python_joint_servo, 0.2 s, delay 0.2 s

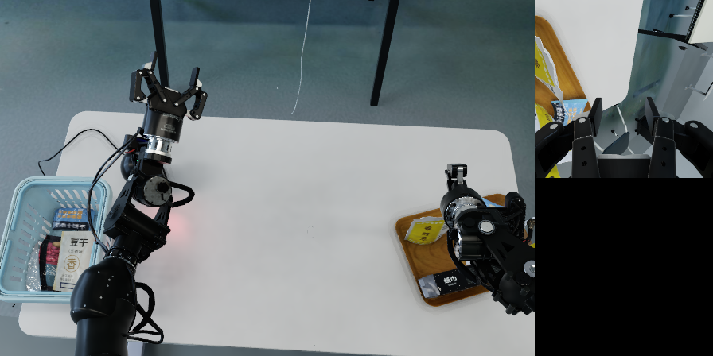R joints 70 -47 12 88 -6 -39 -40, 527 -314 235, 70 -12 -71, 72 14 68, 52. L joints -57 10 -47 -28 -12 -25 -22, 686 258 386, 94 -11 33, -12 79 60, 87. Camera 74 32 1167, 43 3 -90, 8 -100 0
right.servo_j([1.226, -0.820, 0.215, 1.544, -0.098, -0.675, -0.696])
right.gripper.move(0.052)
left.servo_j([-0.995, 0.168, -0.826, -0.485, -0.212, -0.439, -0.378])
left.gripper.move(0.087)

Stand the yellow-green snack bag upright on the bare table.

right.servo_j([1.602, -0.598, -0.288, 1.418, 0.171, -0.679, -0.776])
right.gripper.move(0.045)
